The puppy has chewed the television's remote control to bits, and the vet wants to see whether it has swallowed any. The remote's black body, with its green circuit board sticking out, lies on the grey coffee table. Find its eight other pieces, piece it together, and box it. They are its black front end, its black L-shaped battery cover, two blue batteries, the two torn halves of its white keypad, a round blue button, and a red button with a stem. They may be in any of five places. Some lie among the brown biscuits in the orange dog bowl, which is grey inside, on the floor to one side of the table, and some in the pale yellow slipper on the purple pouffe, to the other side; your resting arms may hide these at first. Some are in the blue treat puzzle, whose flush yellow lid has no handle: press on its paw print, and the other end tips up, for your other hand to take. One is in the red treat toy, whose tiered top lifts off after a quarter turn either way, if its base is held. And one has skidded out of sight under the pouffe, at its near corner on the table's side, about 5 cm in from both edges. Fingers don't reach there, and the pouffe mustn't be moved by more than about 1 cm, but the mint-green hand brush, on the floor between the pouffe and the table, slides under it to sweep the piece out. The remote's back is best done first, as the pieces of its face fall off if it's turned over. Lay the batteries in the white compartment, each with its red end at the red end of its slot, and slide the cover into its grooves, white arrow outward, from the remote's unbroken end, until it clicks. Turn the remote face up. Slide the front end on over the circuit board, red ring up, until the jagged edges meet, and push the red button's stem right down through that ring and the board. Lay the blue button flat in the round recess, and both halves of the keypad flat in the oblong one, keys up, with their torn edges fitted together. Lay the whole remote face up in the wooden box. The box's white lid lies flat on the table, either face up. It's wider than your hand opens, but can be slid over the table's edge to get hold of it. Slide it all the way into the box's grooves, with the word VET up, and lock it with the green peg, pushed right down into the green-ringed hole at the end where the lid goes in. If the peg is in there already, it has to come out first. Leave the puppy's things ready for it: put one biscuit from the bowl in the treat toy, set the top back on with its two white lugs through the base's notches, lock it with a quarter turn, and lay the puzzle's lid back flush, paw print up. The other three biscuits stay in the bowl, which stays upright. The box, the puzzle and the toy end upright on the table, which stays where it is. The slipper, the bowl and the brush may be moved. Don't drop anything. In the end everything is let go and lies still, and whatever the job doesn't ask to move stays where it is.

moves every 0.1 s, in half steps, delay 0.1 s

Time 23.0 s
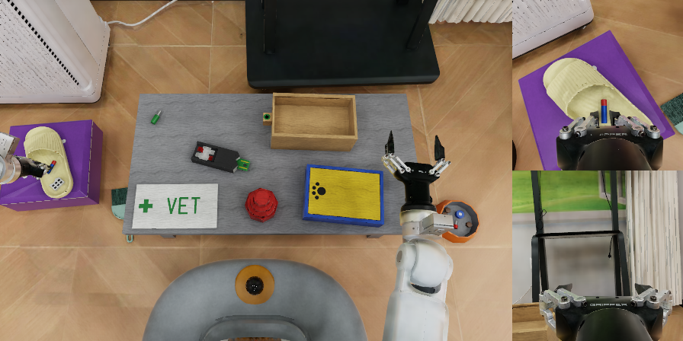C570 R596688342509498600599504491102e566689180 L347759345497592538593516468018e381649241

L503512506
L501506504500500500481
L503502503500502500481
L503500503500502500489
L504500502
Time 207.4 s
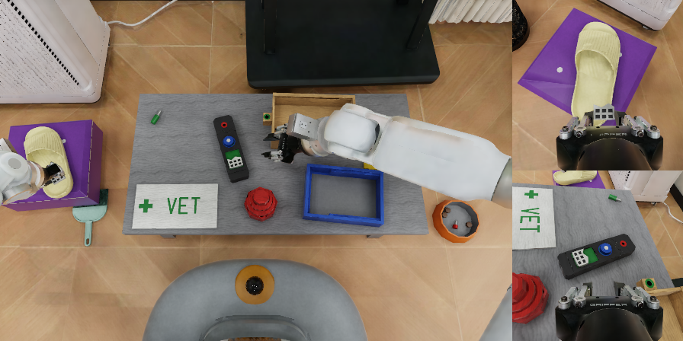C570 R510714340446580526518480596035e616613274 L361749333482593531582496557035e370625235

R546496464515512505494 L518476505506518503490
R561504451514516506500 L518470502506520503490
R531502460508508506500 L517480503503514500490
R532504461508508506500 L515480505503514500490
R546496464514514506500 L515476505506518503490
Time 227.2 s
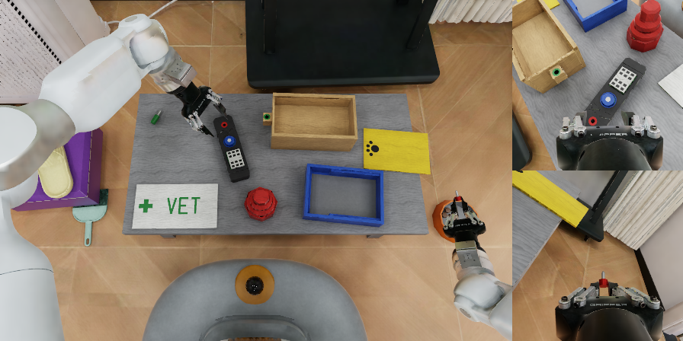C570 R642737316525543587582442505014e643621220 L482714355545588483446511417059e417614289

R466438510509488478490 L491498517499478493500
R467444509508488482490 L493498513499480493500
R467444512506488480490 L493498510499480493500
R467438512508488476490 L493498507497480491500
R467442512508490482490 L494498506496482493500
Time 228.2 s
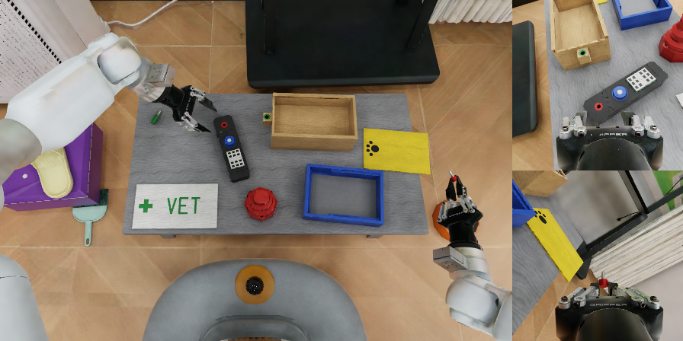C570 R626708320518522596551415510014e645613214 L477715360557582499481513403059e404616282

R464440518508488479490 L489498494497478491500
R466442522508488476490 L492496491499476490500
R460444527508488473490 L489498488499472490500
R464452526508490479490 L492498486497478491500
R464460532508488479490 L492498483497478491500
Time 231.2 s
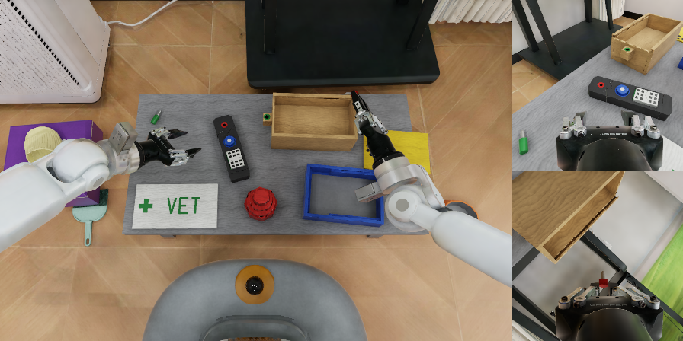C570 R561686364471510595434426488014e637631237 L465714346558566548565499424059e373621246

R444500462499488479490
R440498460499488479490e502506490
R440502466499488476490e499514493
R436506467498486477490
R438506473498486480490
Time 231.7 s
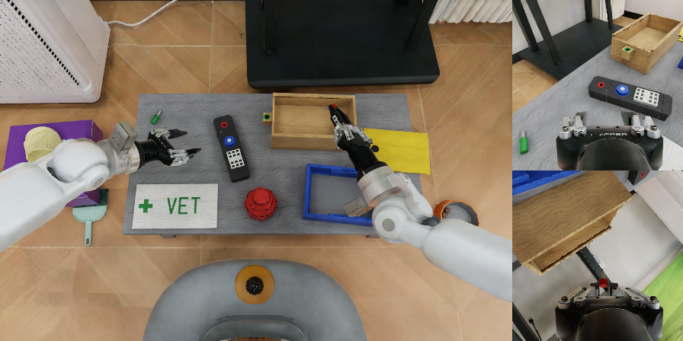C570 R547687355464518592421441481014e637632237 L465714346558566548565499424059e373621246

R435510481499486479490
R430516487498486477490e482524522
R435512490499486482490e484526518
R441514499499486482490
R438526504496486479490
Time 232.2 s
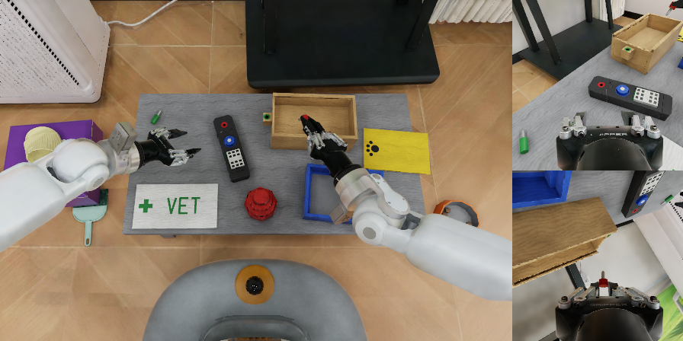C570 R531692350458528586414457472014e634636242 L465714346558566548565499424059e373621246

R439520508499488482490
R442524514499486482490
R440530518498486480490
R440530524498486480490
R461516517499492487490
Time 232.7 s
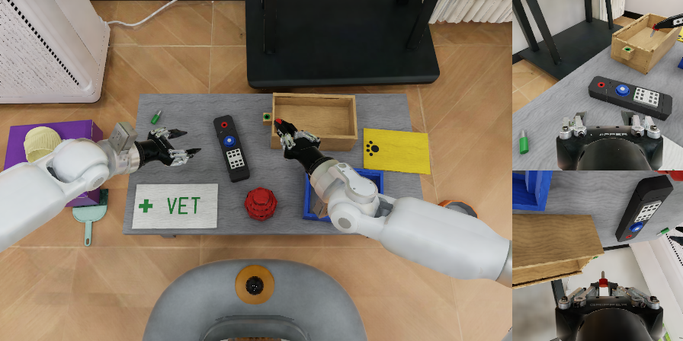C570 R516699352453539579412471462014e626640252 L465714346558566548565499424059e373621246

R464516520499492487490e471516528
R450528520498488483490e461520537
R437530524499486482490
R460518519499492487490
R463518519499492487490
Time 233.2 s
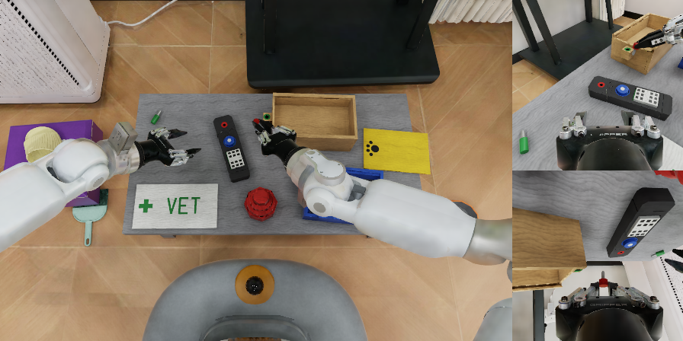C570 R503706355451547573413482453014e617644262 L465714346558566548565499424059e373621246

R451530521498488483490
R441530523498486480490
R461518520500492486490
R468512519500494489490
R470518515497492489490
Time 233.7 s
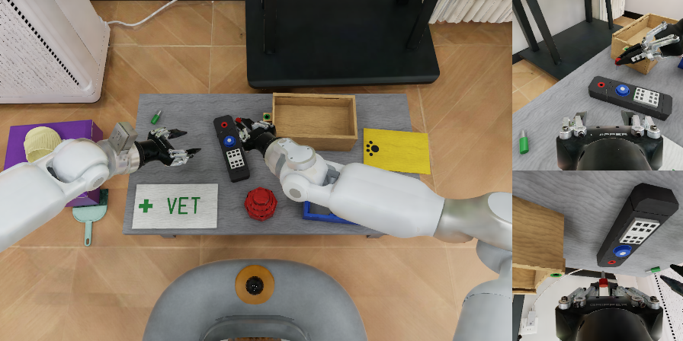C570 R492712359451555568416492446014e607645271 L465714346558566548565499424059e373621246

R470512515499492490490
R480510514500496492490
R483510511500496494490
R484508510500496494490
R490506510500498494490
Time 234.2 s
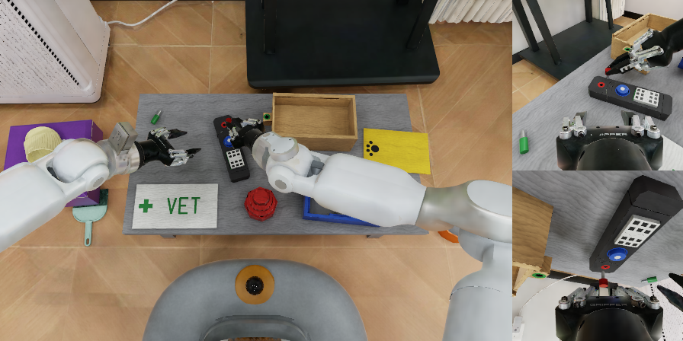C570 R486716361452559564419497442014e601645276 L465714346558566548565499424059e373621246

R488504508502498496490
R488506508500498494490
R488506508500496494490
R491500508
R500500506e496506498
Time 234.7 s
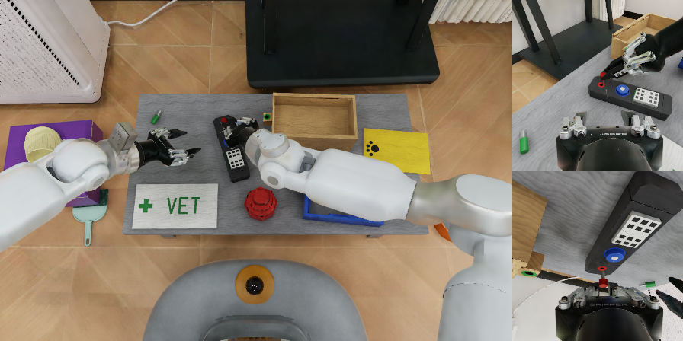C570 R483718362452561563420500439014e597645278 L465714346558566548565499424059e373621246

hold
hold
hold
hold
R498502504499500499490
R497506506
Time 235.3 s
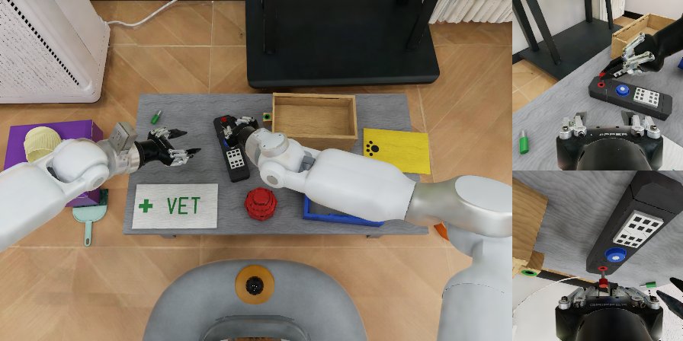C570 R483718362453562563421501439014e597645278 L465714346558566548565499424059e373621246

R497502506
R498500504
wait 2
R499500501
R499502501
hold
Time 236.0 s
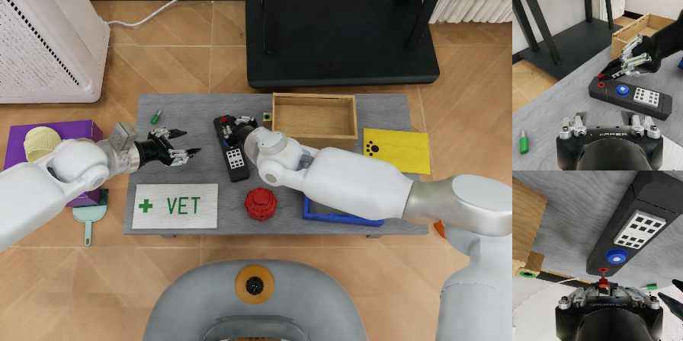C570 R483719363453562562421501439014e596646279 L465714346558566548565499424059e373621246

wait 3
R500504500
R501506499
R501506499
hold
hold
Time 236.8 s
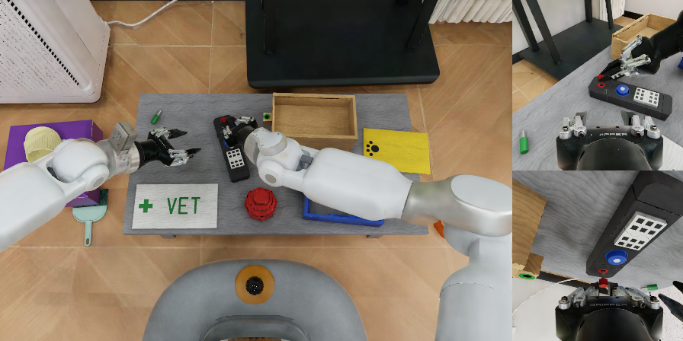C570 R483719363453562563421501439014e596646278 L465714346558566548565499424059e373621246

hold
R500504500
R500508500
R500506500
hold
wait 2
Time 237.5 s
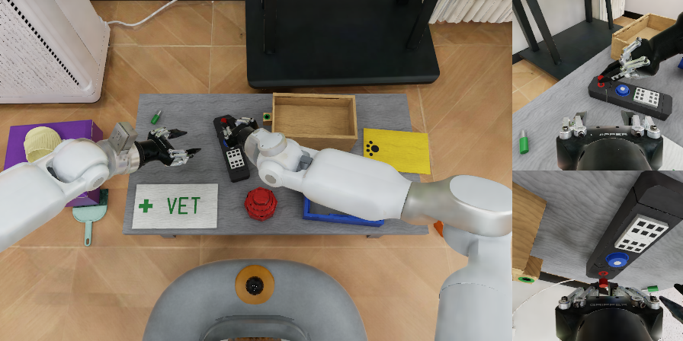C570 R483720363453562563421501439014e595646278 L465714346558566548565499424059e373621246

R501506499497502497490
R501510499
R500512500
R503514500
R501510499
R500504500
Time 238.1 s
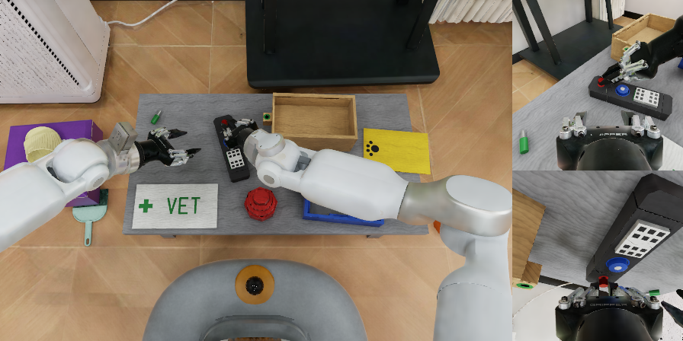C570 R483723363454563562420501440014e595647279 L465714346558566548565499424059e373621246

hold
hold
R500500500499500501514
R500500500499500501510
R501500501500500500508
hold
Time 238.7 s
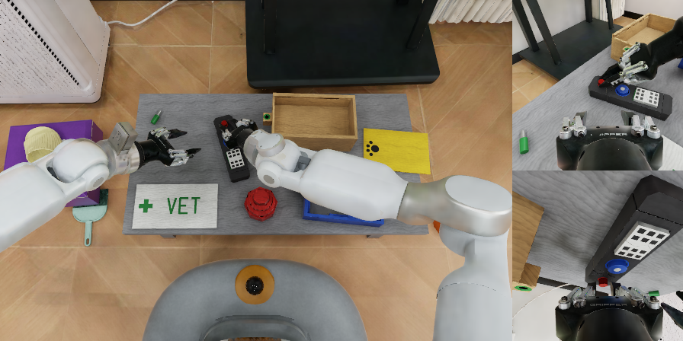C570 R483723363454564562420500440023e595647278 L465714346558566548565499424059e373621246

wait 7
R513476485 L510500496497490500500
R525454471 L520500492496478501500
R516458474500500503500 L524498485494486500500
R520458481498504510500 L529498484494488500500
R537454481497506517500 L524498491496480501500
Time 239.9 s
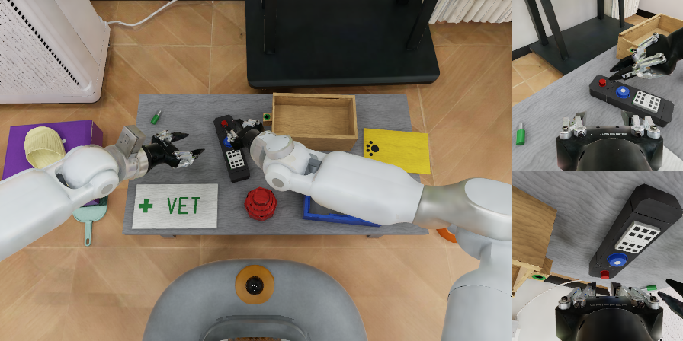C570 R487717359454563562420499441023e601644276 L466714346551568553574498432059e373622246

R537460484497506514500 L534498484496486498500
R537468481495506515494 L533498482494484500505
R540466481495508518494 L529498487494476503505
R560472482495510521495 L544496480494474500505
R561478477495508521500 L546498478493472498500
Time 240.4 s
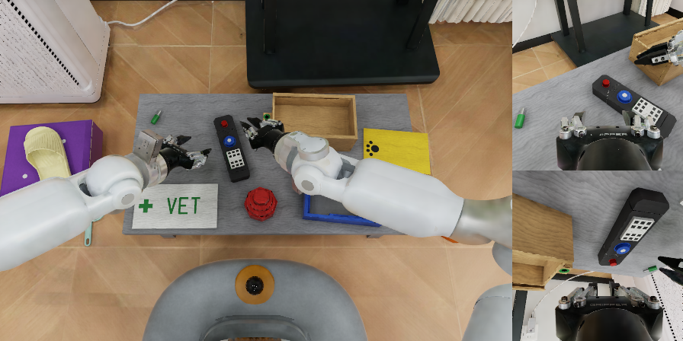C570 R498707356449557564417485446019e614641267 L470714344537571560587497450063e376625249

R549492481497506514500 L537498484494482500500
R547494483497506514500e538500450 L534496487497486500500
R556494477495506518500 L526496489497480500500e524532519
R571496479494510520500 L534498484494480500500e528538523
R570498478494510520500 L531498487496482498500
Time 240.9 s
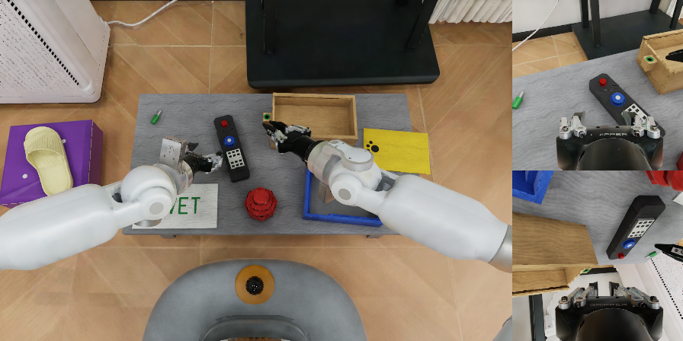C570 R513703352444551566417471452018e626639254 L476714341523574563595496470065e381632255

R568500476494508520500 L531496489496484498500
R570504478495508518500 L527498488494484500500
R570504478495510518500 L527496491497484500505
R570504478495510518500 L524498491497484500505
R558504480497506514500 L521500491496488498500
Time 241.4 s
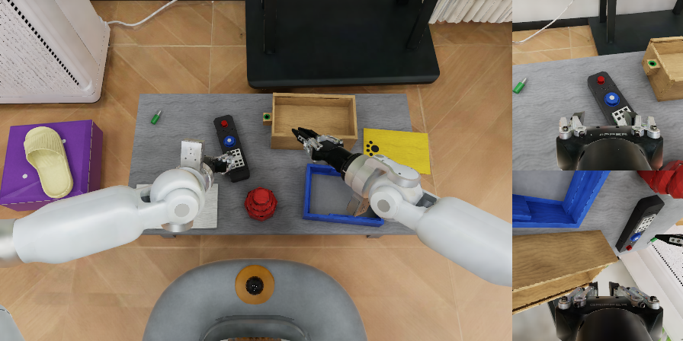C570 R531702347441543569421454460018e635634240 L481714340512576564599496486068e388638261

R560506482495508515500 L521498493496488498500
R568504482494510517500 L517500495497484500500
R564506483495508513500 L521500493497488500500
R563504485497508514500e514488459 L521502491497486500500
R566504482495508518500e512486458 L520500492497480500500
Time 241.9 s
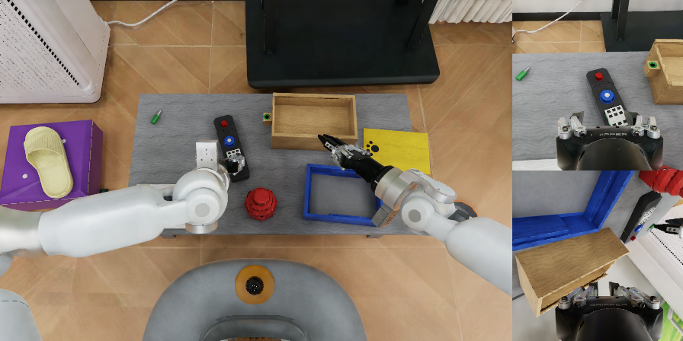C570 R545702343440536571426442466018e640628229 L484714338503578562600496500070e396642266

R564508483495508515500 L524500491494484500500
R565508485495508513500 L523500492494484500500
R568504482494508517500 L521498493497480500500
R565506485495508515500 L523500492497482500500e543488536
R565508485497510514500 L523502492494482500500e545456553
